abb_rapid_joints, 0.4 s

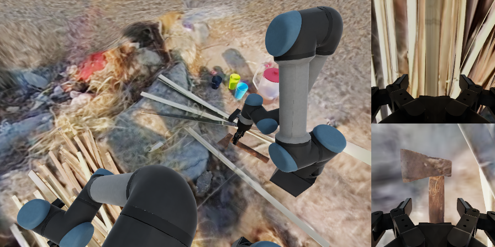R joints -213 -56 153 -181 -84 -33, 315 -268 76, -1 13 -99, -1 -99 -13, 73. L joints -164 -52 99 -135 -90 16, 561 554 167, -2 0 -100, 1 -100 0, 85. Camera 157 405 1042, 38 -47 -80, -78 -63 0
T_ROB_R: MoveAbsJ [-213.4,-56.5,152.7,-181.4,-84.1,-33.4], vmax, fine, tool0;
T_ROB_R: g_MoveTo 72.8;
T_ROB_L: MoveAbsJ [-163.7,-52.5,98.9,-135.1,-89.7,15.8], vmax, fine, tool0;
T_ROB_L: g_MoveTo 84.6;

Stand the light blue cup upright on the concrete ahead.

T_ROB_R: MoveAbsJ [-213.4,-62.9,153.2,-175.6,-84.1,-33.4], vmax, fine, tool0;
T_ROB_R: g_MoveTo 84.9;
T_ROB_L: g_MoveTo 84.5;
